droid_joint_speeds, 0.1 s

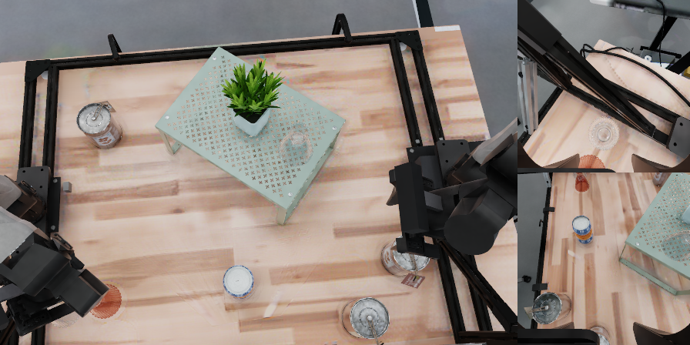R joints 44 61 61 -59 28 39, -118 -257 250, 3 65 -76, 100 -5 -1, 74. L joints -46 85 59 -76 38 110, -194 361 125, -33 55 -77, 86 51 0, 64. Camera -267 -17 993, 32 -2 -95, -5 -100 0

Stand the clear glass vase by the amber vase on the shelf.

[0.00, 0.00, 0.00, 0.00, 0.00, 0.00, 0.00, -0.29, -0.03, -0.35, 0.53, 0.04, -0.36, 0.13]
